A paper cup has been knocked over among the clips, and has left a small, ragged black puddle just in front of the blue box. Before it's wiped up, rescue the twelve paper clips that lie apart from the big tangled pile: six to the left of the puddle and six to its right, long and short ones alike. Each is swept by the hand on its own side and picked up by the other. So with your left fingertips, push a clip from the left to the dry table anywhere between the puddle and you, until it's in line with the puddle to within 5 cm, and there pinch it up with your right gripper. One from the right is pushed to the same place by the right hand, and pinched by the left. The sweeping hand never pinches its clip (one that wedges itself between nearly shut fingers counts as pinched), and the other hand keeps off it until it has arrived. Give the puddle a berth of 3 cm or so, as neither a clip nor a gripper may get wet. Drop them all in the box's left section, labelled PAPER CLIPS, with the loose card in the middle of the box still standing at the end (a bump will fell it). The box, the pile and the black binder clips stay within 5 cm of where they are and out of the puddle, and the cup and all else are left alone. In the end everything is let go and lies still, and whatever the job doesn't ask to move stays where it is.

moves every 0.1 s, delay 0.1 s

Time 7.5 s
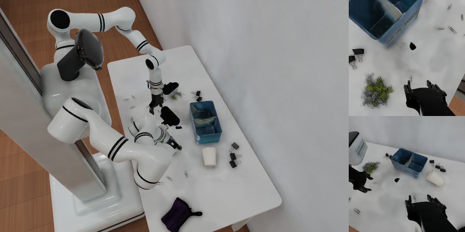C554 R502741385534589531568500426062e485647312 L476761447497600496438495422063e444650480

L499516499e494520497
L497511500
L498508500
L500507499
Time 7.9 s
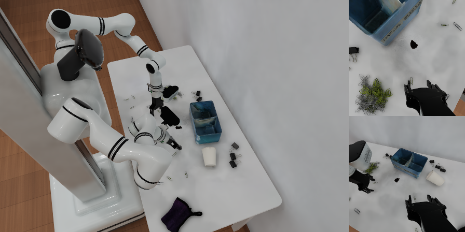C554 R502741385534589531568500426062e485647312 L475765447497600496438495422063e443655479

L500508499
L499506500
L499505500
L500504500e496508500
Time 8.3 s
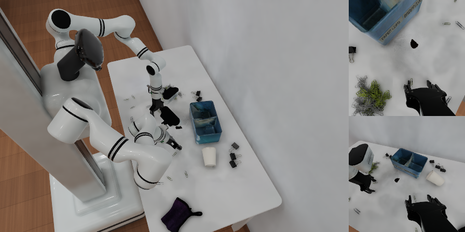C554 R502741385534589531568500426062e485647312 L475768446497600496438495422063e443656478

L500504501e496508500
L498504501
L499503501
L500503500
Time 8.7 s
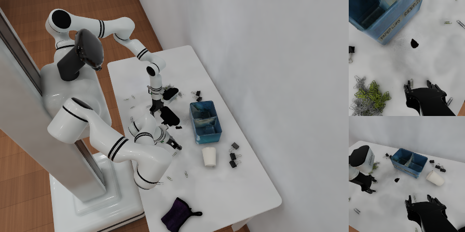C554 R502741385534589531568500426062e485647312 L475769446497600496438495422063e442658478

L500503500
hold
hold
hold
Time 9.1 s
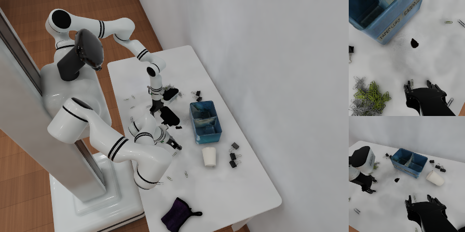C554 R502741385534589531568500426062e485647312 L475769446497600496438495422063e442659477

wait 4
L500502501
L500502501
L500502500
L500502500
L500502501
L500502501
L500502500
L500502500
L500502501
L500502501
L500502500
L500502500
L500502501
L500502501
L500502500
L500502500
L500502501
R501500500 L500500501
L500498500
L499499502500501500500
L498500504500502500500
